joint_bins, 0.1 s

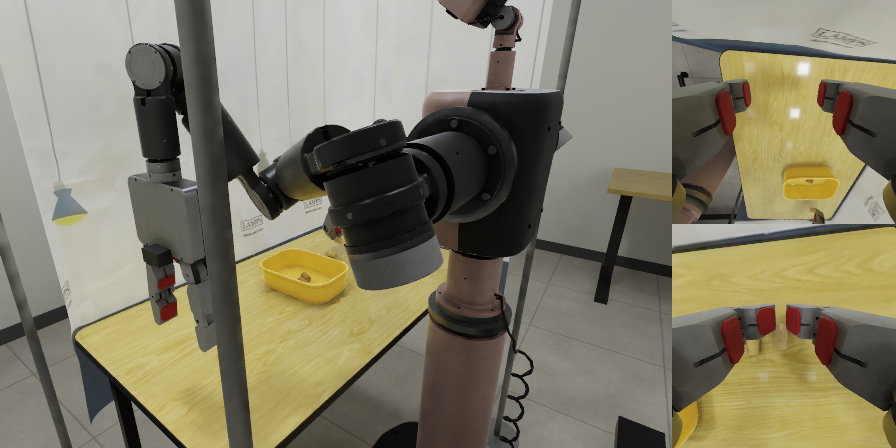R joints -51 89 -139 94 11 -103 -123, 568 -304 47, 42 -1 -91, -15 -99 -6, 14. L joints -157 -119 73 -92 54 146 -63, 349 419 161, 2 -1 -100, 100 -2 2, 105. Camera -193 736 561, 55 -76 -34, -81 -59 0

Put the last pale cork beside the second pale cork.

124 128 127 128 124 132 129 34 128 128 128 128 128 128 128 255
